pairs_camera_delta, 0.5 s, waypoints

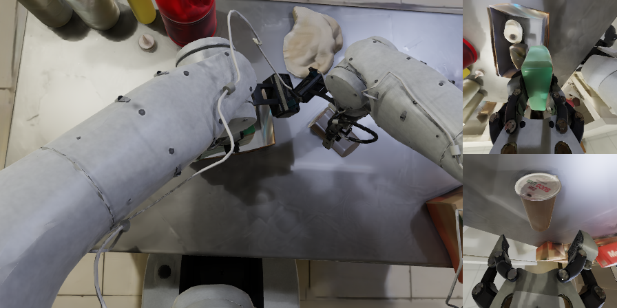R 261 -60 774, 18 29 94, 70 -71 8, 120. L -6 -40 631, 6 14 99, 28 95 -15, 31. Camera 861, 2 -9 -100

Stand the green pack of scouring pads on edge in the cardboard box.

R: position x=+1 y=+0 z=+1 rotation rx=-0.1 ry=+0.2 rz=-0.1 | L: position x=-9 y=+5 z=+87 rotation rx=+1.2 ry=-3.6 rz=+8.3 grip=-31
